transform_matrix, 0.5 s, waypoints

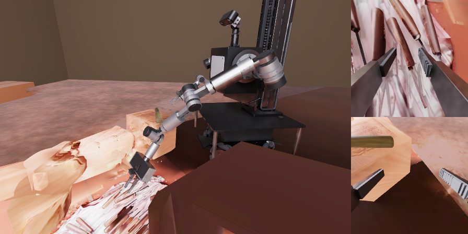R 317 -399 294, 79 0 -62, 0 -100 0, 92. L 602 267 35, 56 22 -79, 48 -87 10, 36. Camera 436 1045 702, -10 -93 -34, -99 10 0
right matrix: 0.616 -0.003 0.788 0.317 -0.005 -1.000 0.000 -0.399 0.788 -0.004 -0.616 0.294; gripper: 0.092
left matrix: 0.671 0.481 0.565 0.602 0.436 -0.872 0.224 0.267 0.600 0.096 -0.794 0.035; gripper: 0.036

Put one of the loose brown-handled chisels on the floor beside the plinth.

right matrix: 0.616 -0.004 0.788 0.317 -0.005 -1.000 0.000 -0.399 0.788 -0.004 -0.616 0.294
left matrix: 0.686 0.470 0.556 0.603 0.431 -0.878 0.209 0.269 0.586 0.096 -0.805 0.019; gripper: 0.034
